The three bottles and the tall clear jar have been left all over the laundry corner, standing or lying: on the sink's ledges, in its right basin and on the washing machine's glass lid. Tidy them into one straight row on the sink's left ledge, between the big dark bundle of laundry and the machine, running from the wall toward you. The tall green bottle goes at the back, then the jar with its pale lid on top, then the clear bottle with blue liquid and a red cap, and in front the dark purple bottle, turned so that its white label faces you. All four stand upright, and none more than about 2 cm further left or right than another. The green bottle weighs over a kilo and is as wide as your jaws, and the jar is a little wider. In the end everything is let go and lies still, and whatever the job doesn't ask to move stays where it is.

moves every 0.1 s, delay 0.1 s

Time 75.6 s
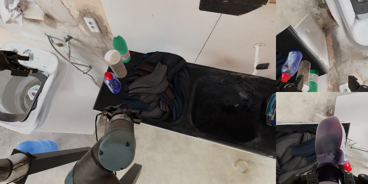C571 R464650283480586546406470515045 L357643338536587534433499574087

R436496504513473495490
R458497502509482497490
R476498501505490498490
R487498501503495499490
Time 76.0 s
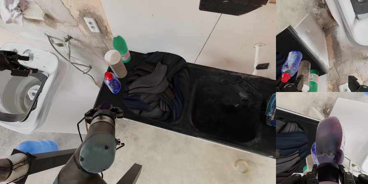C571 R447649284471581550404474487045 L357643338536587534433499574087

R494499501502497499490
R497499501
hold
hold
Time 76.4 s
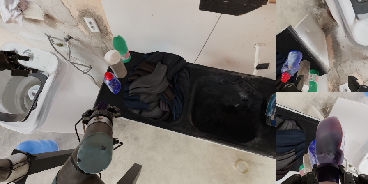C571 R445649285470581551405474484045 L357643338536587534433499574087

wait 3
R499504505500498500490
R496515518503490497490
R490533535506479494490
R480553553511467491490
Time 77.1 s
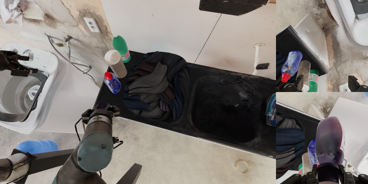C571 R445650286469580551405476481045 L357643338536587534433499574087

R468574565515458488490
R455589568518452487490
R445597562519451487490
R443593550518455488490
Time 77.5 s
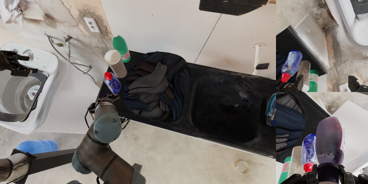C571 R439665300461578548414488450045 L357643338536587534433499574087

R450576535514464491490
R464553521510476494490
R478533511506486496490
R488518505503493498490
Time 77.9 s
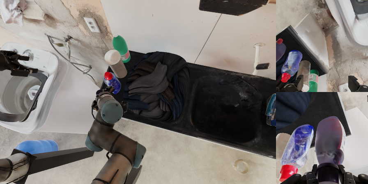C571 R426684311452576544435503424045 L357643338536587534433499574087

R495509502501497499490
R498505501
R499503500
hold
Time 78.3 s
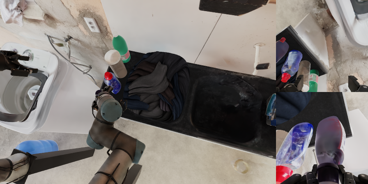C571 R425686311451576544438505422045 L357643338536587534433499574087

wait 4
R501500500
R500502500
R500503500
R500504500501500501490
R500504500
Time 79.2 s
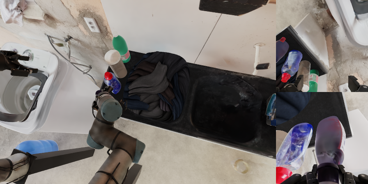C571 R424687311451576543437504422045 L357643338536587534433499574087

R500504500
R500504500
R500504500501501500490
R500504500
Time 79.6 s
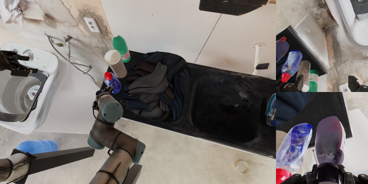C571 R424688311451575544437504422045 L357643338536587534433499574087

R500504500
R500504500
R500504500
R500504500501501500490
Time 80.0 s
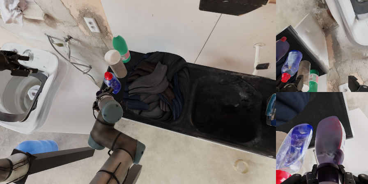C571 R425689311451575545437505423045 L357643338536587534433499574087

R500503500
R500503500
hold
hold
